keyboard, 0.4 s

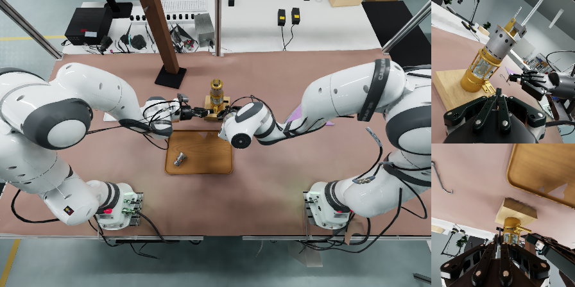R 53 769 485, -9 62 78, -95 19 -27, 9. L -32 796 481, 93 30 22, 36 -64 -67, 0. Camera 935, -1 94 35, 100 1 0

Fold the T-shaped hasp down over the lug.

R> a32 r10 w7 i6 q1 j8 x9
